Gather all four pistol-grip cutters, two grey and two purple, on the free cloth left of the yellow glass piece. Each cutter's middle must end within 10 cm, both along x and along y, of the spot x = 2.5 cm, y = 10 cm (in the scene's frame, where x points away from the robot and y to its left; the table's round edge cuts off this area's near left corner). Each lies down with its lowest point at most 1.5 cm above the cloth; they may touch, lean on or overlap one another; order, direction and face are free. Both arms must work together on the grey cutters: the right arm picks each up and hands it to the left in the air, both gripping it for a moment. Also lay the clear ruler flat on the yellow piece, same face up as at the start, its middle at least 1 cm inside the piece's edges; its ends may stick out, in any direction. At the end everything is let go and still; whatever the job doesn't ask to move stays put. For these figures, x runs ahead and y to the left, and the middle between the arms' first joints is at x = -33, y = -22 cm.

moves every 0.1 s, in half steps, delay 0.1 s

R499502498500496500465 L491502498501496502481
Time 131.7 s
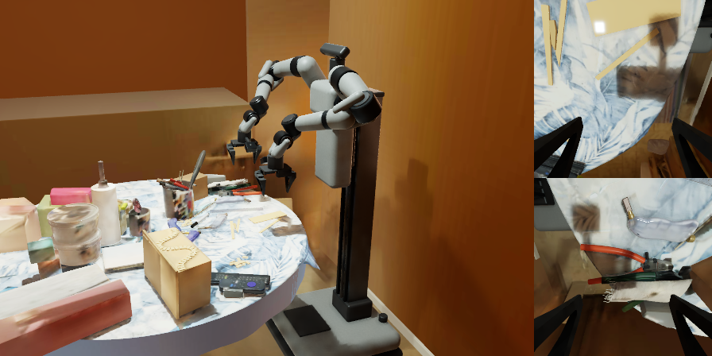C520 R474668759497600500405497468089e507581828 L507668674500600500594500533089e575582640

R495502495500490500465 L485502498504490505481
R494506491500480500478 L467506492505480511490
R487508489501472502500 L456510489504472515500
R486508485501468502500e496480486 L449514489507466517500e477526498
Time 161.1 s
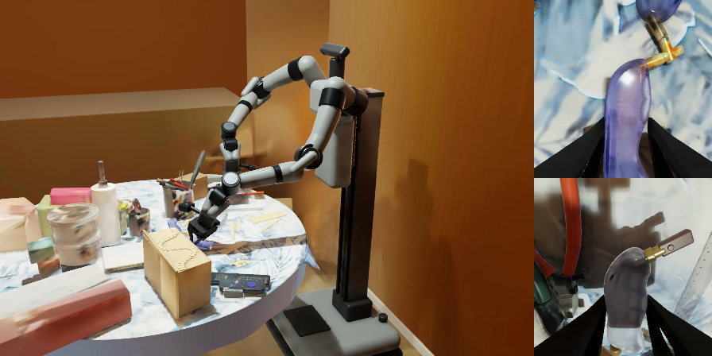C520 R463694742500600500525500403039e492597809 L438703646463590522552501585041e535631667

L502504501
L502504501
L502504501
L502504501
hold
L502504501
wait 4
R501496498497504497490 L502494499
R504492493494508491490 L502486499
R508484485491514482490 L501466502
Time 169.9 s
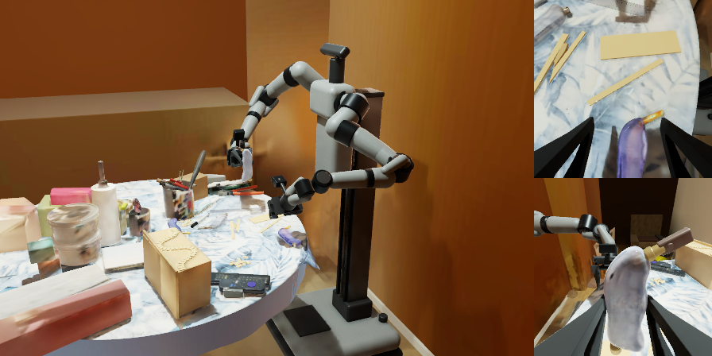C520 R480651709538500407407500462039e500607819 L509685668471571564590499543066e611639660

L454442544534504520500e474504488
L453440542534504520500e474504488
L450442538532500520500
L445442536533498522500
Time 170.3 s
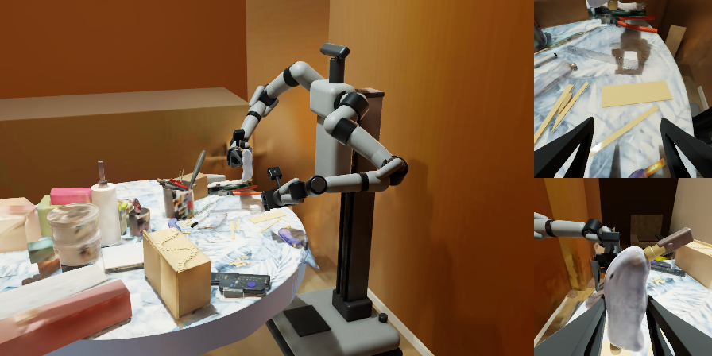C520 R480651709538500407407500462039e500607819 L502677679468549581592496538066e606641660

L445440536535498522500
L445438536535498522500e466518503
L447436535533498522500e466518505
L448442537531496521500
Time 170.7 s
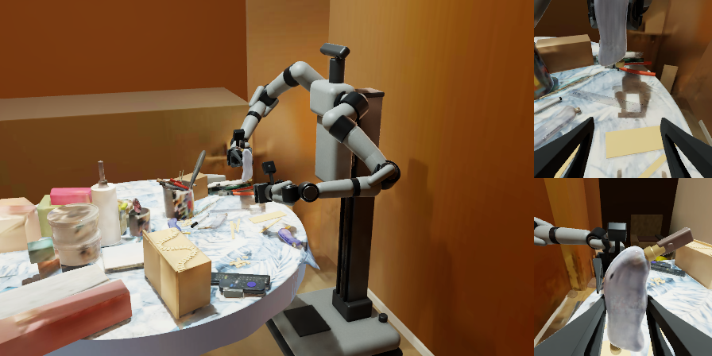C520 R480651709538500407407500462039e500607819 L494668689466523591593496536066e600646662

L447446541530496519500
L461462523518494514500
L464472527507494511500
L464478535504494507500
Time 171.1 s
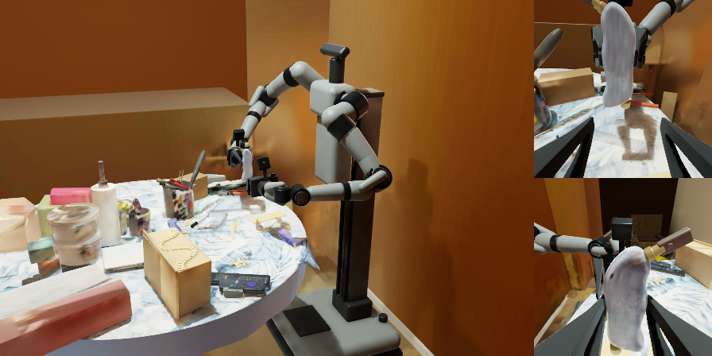C520 R480651709538500407407500462039e500607819 L488662697465504594594497535066e595650665

L465478545504496507500
L472480520502494506500
L475480515499496504500
L478486517
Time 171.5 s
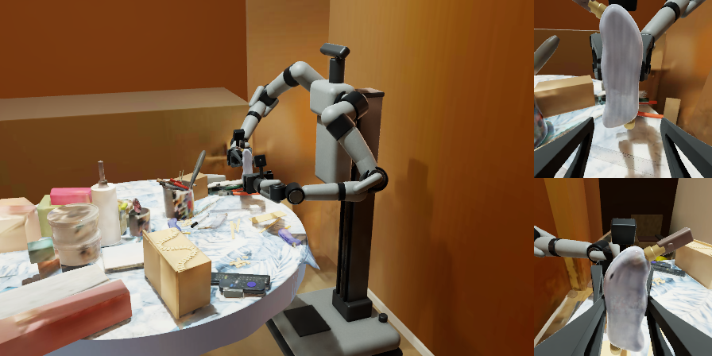C520 R480651709538500407407500462039e500607819 L484661705465501594593498535066e592652667

L479486520
L479486514499494504500
L480484510499494504500
L483484507e491494490
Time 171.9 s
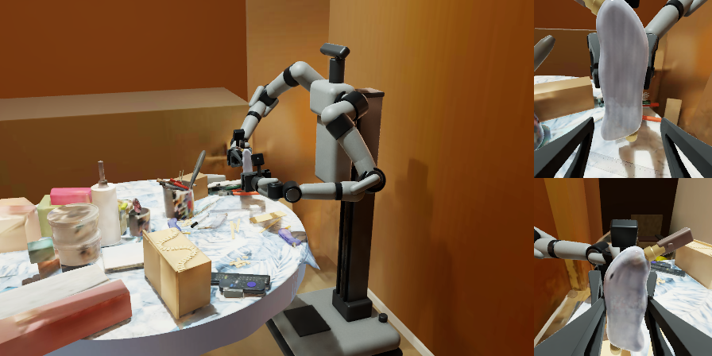C520 R480651709538500407407500462039e500607819 L482661709465501593593498536066e591653668

L484486502e491492488
L485488500
L485486500
L486486502
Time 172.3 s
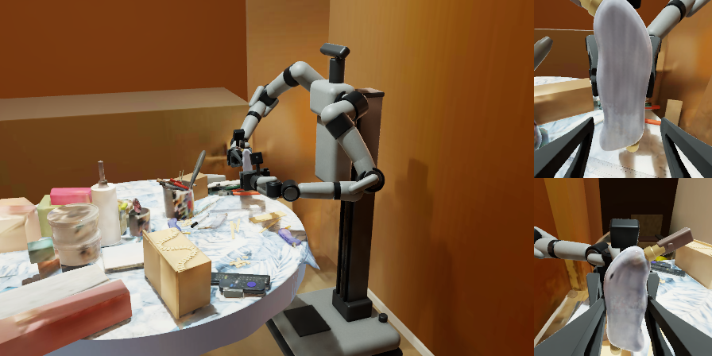C520 R480651709538500407407500462039e500607819 L481661711464501593593497536066e590653667

L485488500
L485488498
L486486495
L488486493
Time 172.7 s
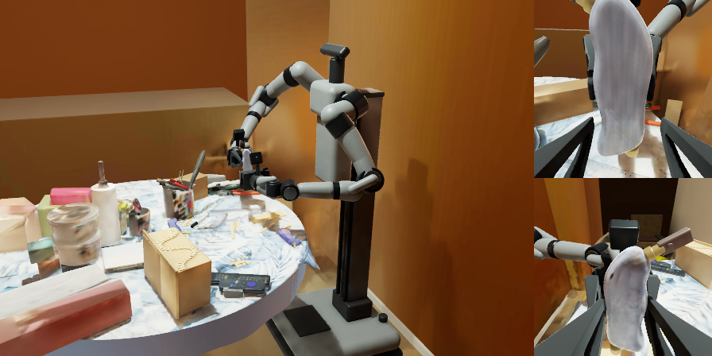C520 R480651709538500407407500462039e500607819 L481661713465501594593497535066e590653667

L487488491
L487486491
L488488493
L493490496
L495492497
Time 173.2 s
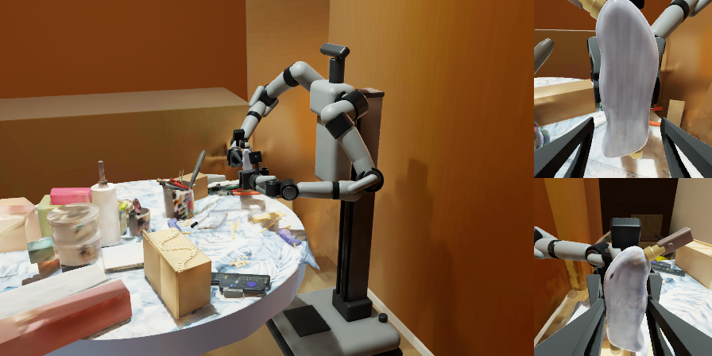C520 R480651709538500407407500462039e500607819 L480660712463501593593498537066e589653667

L497496497
L497498497
hold
hold
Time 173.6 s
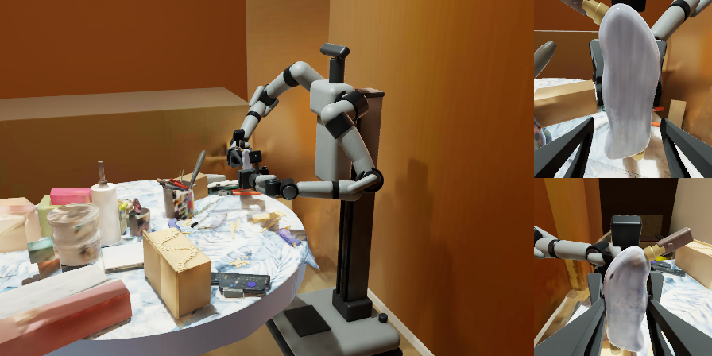C520 R480651709538500407407500462039e500607819 L480659712463501593593499537066e589653667

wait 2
L500500500500500500460
L500500500500500500460
L500500500499500498460
L500500500499500498460
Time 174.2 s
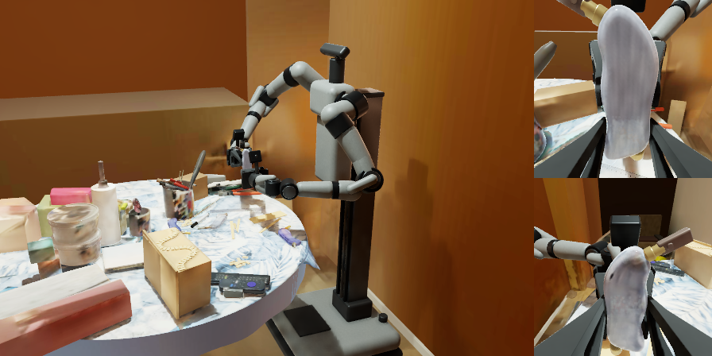C520 R480650709537500407407500463039e500607819 L479659712463501593593499537041e589653667

L500500500500500500460
L500500500500500500460
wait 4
R502500499500500500518
R502500499500500500518
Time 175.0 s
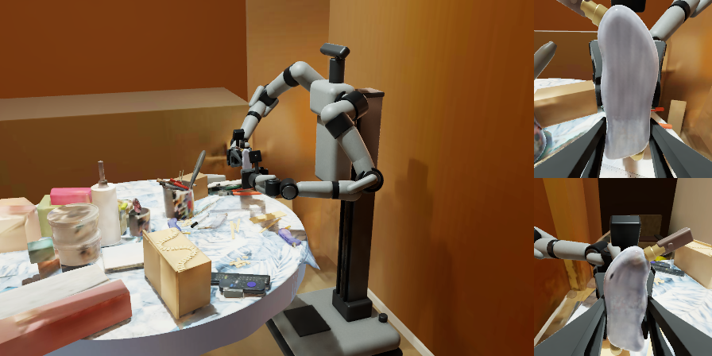C520 R480650709537500407407500463039e500607819 L479659712463501593593499537041e589653667

R502500499500500500517
hold
hold
hold
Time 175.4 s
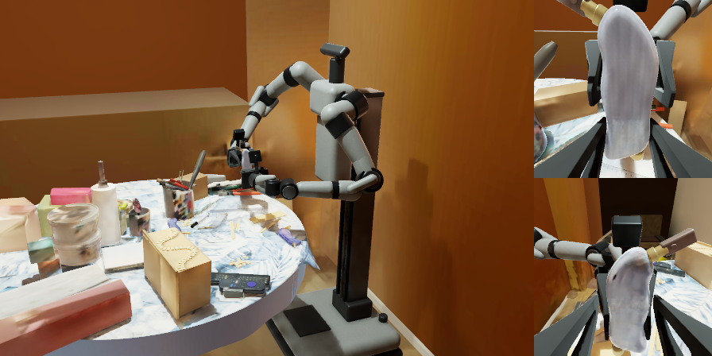C520 R481650709537500407407500463055e500606820 L479659712462501593593499538041e589652667

hold
R499500502 L503500497
R497500505 L504500493
R490500524 L510504475496500499490
R482502540502500499500 L518508460493502496490
R472508541511504501500 L524516450481504493490
R467514532519508503500 L530524452473506487490
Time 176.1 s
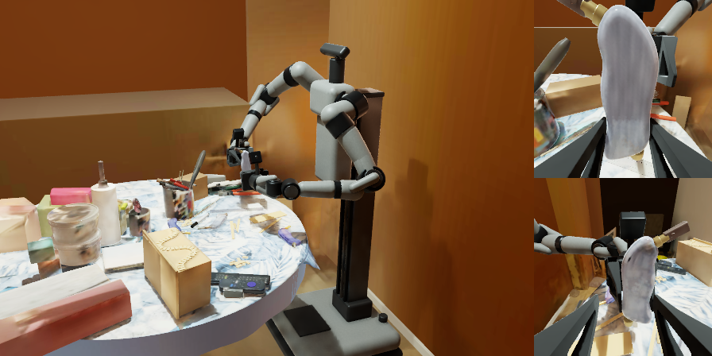C520 R479652715537502407407502463055e501604821 L480660703460508591591500540041e591649663

R471520506528508503500 L529530453467506484490
R474522488535510505500 L527534453464506483490
R483524476535508507500 L525536456464506483490
R484520473533506506500 L522530452465506485490
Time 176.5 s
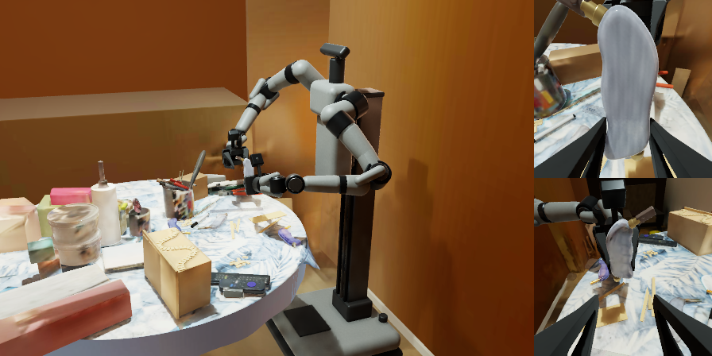C520 R474657716531521407405508470055e501599822 L483666694461530587591499541041e593643656

R482520472535508505500 L520528453464506483490e500444454
R482520472535508507500 L522532451462506483490e496440455
R484518471533506508500 L519530449460504484490
R482520472535508507500 L517530448462502483490
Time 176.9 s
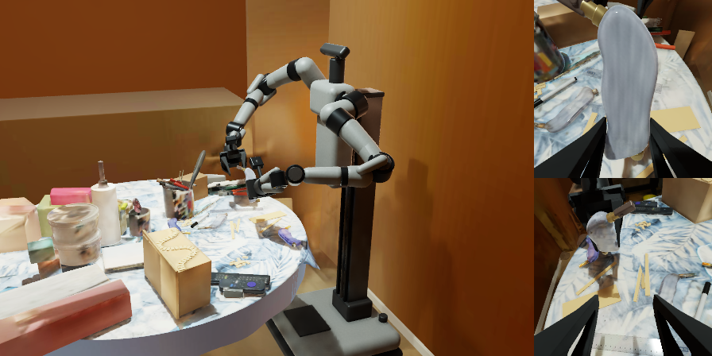C520 R470663712524545414403512479055e498594818 L487672684469555577592499538041e593633649

R484522473535508505500 L514528444463500485490
R485518469533508506500 L512528445463500487490
R481520470535508505500 L515530448463502485490
R482522472534508503500 L514528446463502485490e483452478
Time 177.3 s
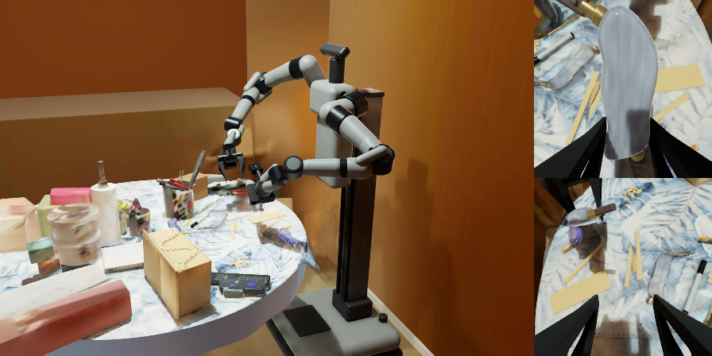C520 R467668708517566427402513488055e494592811 L490678673475576560592499539041e591625644

R482520472534508503500 L512524445463502485490e482452478
R484520471535508505500 L511524443463500487490
R483518469533508506500 L509524442463500487490
R483518467532508504500 L513526442463500485490
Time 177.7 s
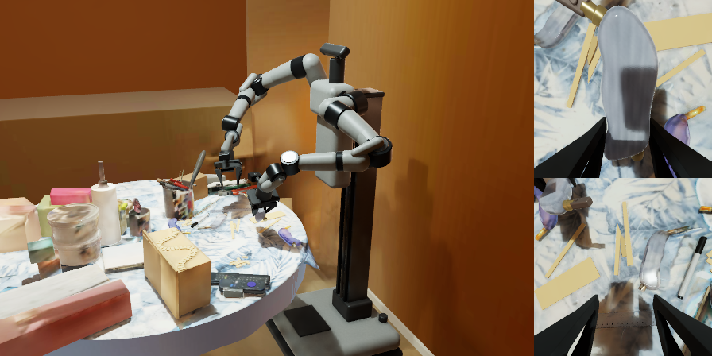C520 R463675704512583446401513498055e489592799 L492684662484591539592500538041e588618640

R481518468532510504500 L516524446464500483490
R482518465533510506500 L517524450466500482490
R487518466535508505500 L516526452468500482490
R488518464534508503500 L516530454472500483490e475498501
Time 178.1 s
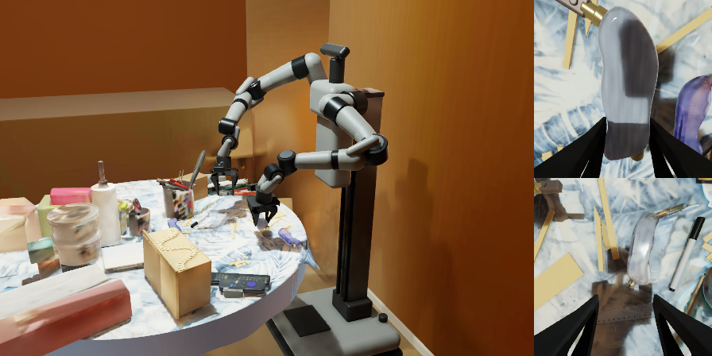C520 R459680701506594467401509509055e486594783 L494689651492599513592502538041e585616640

R486516464532508504500 L512536470482500486490e480504503
R485514467531506506500 L509536479487500491490
R493508475519502503500 L506526490494498493490
R499508475513502501500 L508526500500498494490
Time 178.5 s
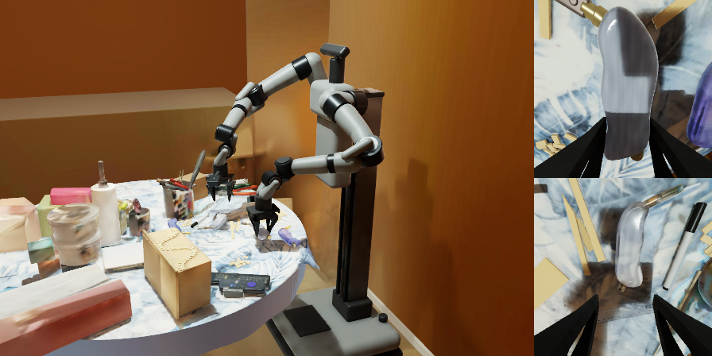C520 R456685697503599489401505516055e487596764 L496696645498600499593502538041e582617641

R496514485513502501500 L508526500
R492518492513504503500 L509528502
R499516490509502502500 L508526506
R507510488 L508520506
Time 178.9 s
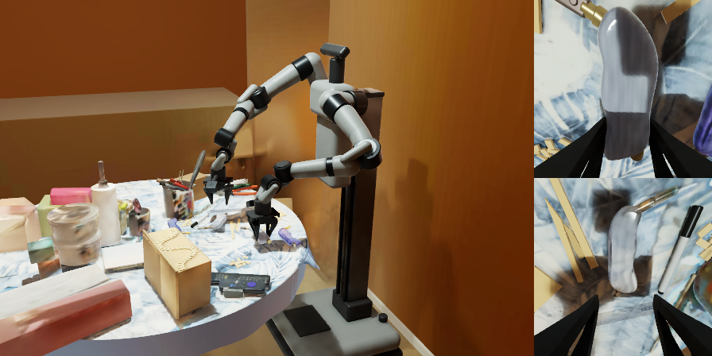C520 R454688694501600498402501519055e491597754 L495699644499600498592502539041e581620642

R504508493 L508516506
R499510498502500499500 L507514504
R498512501 L507516504
R503510495502500499500 L507516502
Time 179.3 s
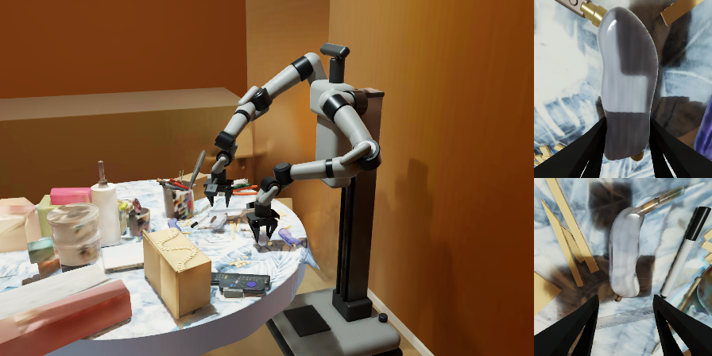C520 R454689694501600499402501519055e492598751 L496701644499600499592501539041e581621642

R502510493 L507516502
R502508493 L505512503
R501504496 L505510503
R501502496 L503508503
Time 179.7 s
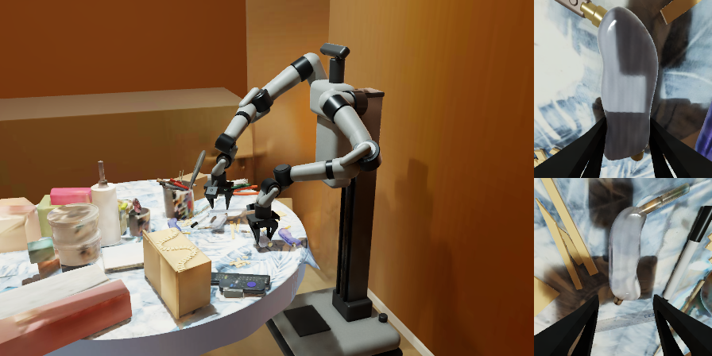C520 R454691694501600500402501519055e492599750 L496702644500600499592501539041e581622642

R501500496 L503508503
R501500496 L503508503
R501500496 L504506501
hold
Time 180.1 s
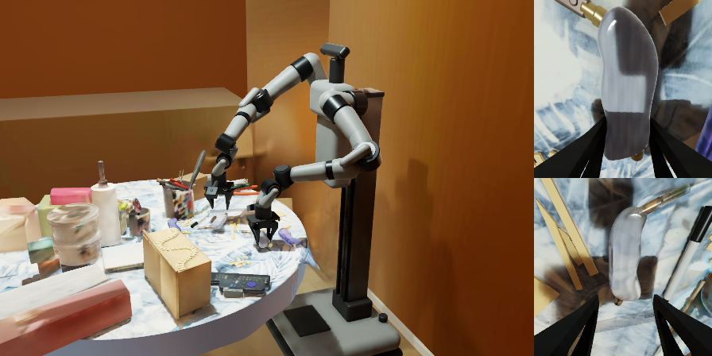C520 R454691694501600500402501519055e493599750 L496703645500600499592500539041e581622643

hold
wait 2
R498510501 L500500500500500500514
R498520501502498501500 L500500500500500500510
R501536502 L500500500500500500509
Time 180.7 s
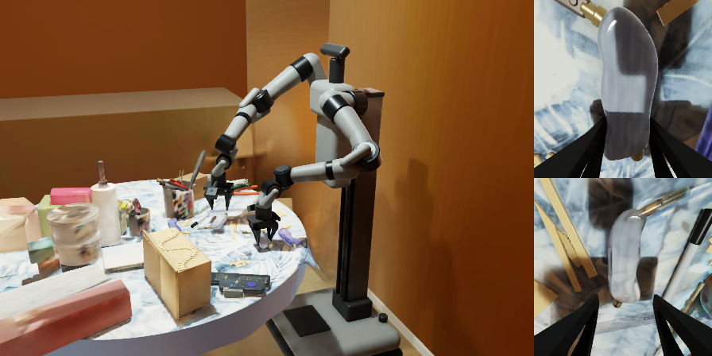C520 R454692694501600500402501519055e493599749 L497703645500600499592500538044e581622643

R504546499
R506544498 L500488500
R506538500 L500478500
R505520495 L500466500
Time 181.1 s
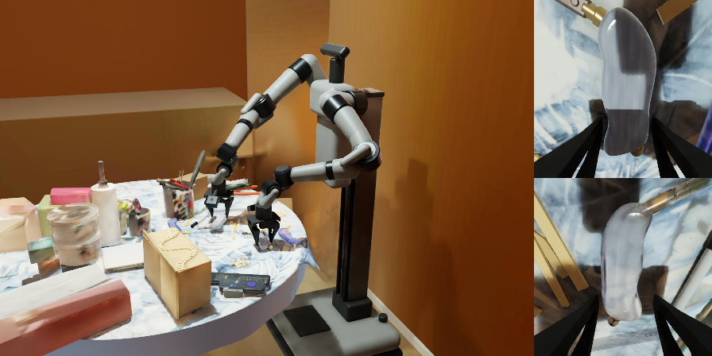C520 R454701695500600502402500518055e495603746 L497703645501600499592500538049e581622642

R505510495 L499460502
R501504496 L499460498
R499502498 L504470501
R500504500 L507476504
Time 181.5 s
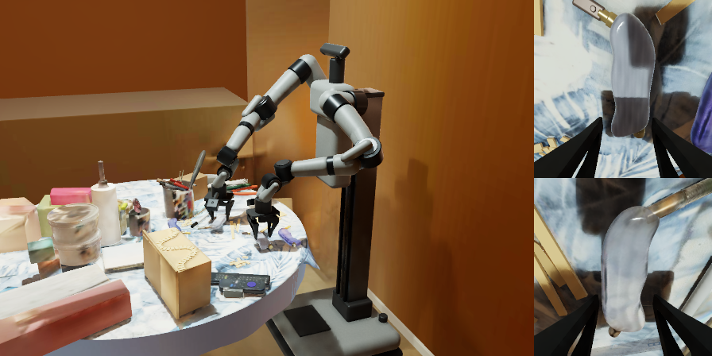C520 R454703694500600501402500518055e496605744 L496697644498600498593502538049e581618641

L508484506
L507484502
L509486502
L507484504
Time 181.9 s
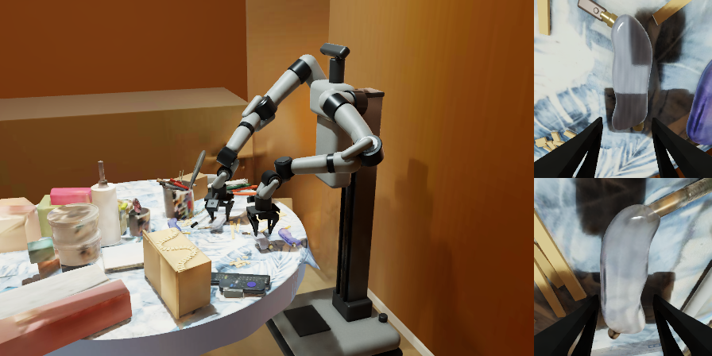C520 R454703694500600501402500518055e496605744 L496694644498600498593502538049e582617640

L507484504
L507484504
L507484502e496478495
L507490504e496482495
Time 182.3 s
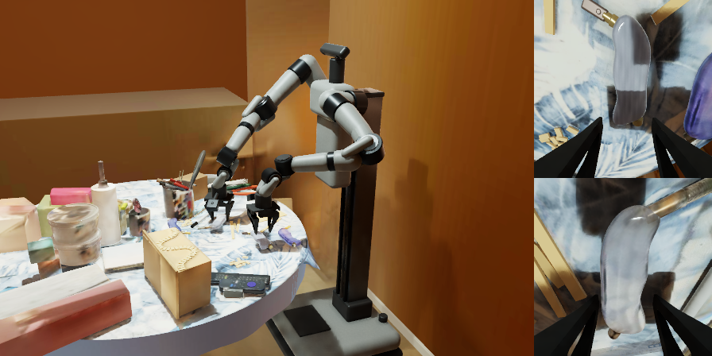C520 R454703694501600501402500518055e496605744 L496692644499600498593502538049e582615640

L504492501
L502496499
L502496499
L502496501
L502496501
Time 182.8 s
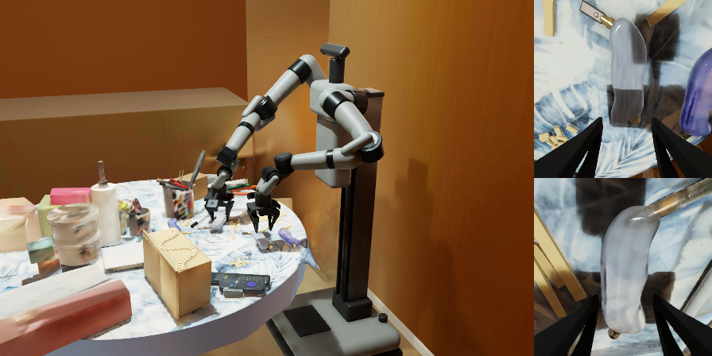C520 R454703694501600501402500518055e496605744 L496691645500600499593501538049e581613639

hold
hold
hold
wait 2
R500500500500498500460 L502500501500500500513
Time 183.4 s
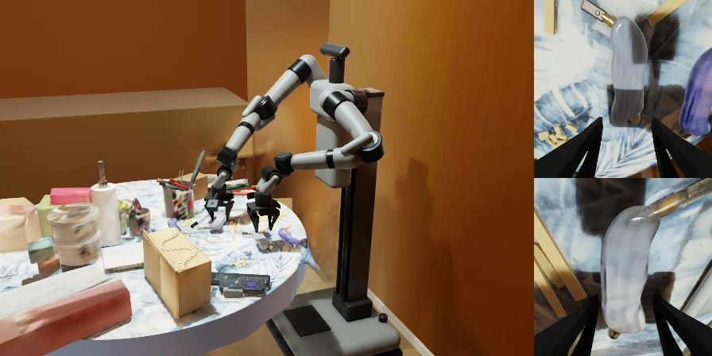C520 R454703694501600501402500518055e496605744 L496691644500600499592501538049e581613639

R500500500500498500460 L502500501500500500513
R498498501500500500460 L501500502502500499508
R499498502500500500460
R499500502500500500460
